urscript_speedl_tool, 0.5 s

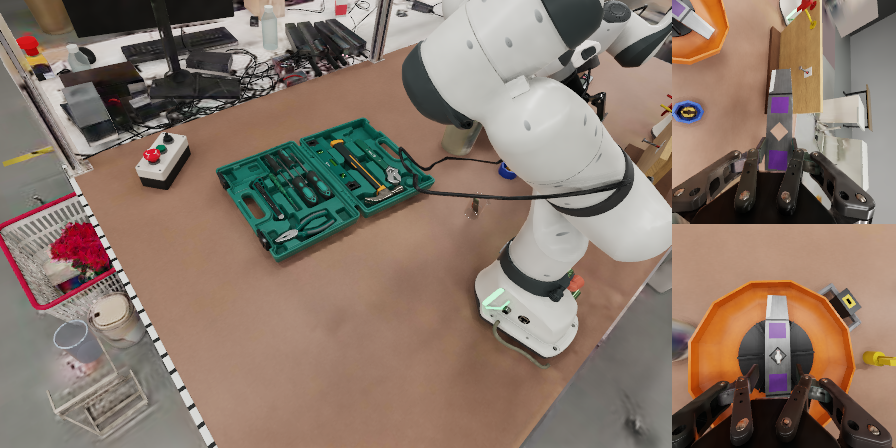R 682 655 1069, -4 96 26, 84 -11 54, 62. L 638 516 755, 69 69 -23, 54 -70 -46, 44. Camera 757, 6 76 64, 100 -8 0

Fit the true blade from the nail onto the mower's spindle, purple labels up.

speedl(in_tool([0.013, 0.025, -0.062, 0.01, -0.05, 0.00]), a=5) # right
rq_move(76) # right
speedl(in_tool([0.109, 0.011, 0.057, -0.08, 0.00, -0.02]), a=5) # left
rq_move(245) # left
